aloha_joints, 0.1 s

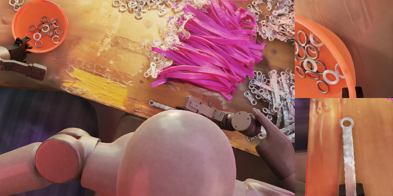R joints 3 56 -46 -126 14 27 38, 209 -19 14, 2 74 -68, 100 -3 0, 13. L joints 73 58 -62 -101 16 -26 -49, 267 552 69, 48 -7 -87, -87 11 -48, 8. Camera 70 60 1047, 15 4 -99, 28 -96 0
[1.274, 1.006, -1.085, -1.767, 0.285, -0.448, -0.857, 0.11, 0.054, 0.978, -0.803, -2.196, 0.247, 0.472, 0.671, 0.18]

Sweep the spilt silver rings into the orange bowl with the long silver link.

[1.236, 1.003, -1.047, -1.754, 0.309, -0.451, -0.850, 0.00, 0.054, 0.978, -0.803, -2.196, 0.247, 0.472, 0.670, 0.00]
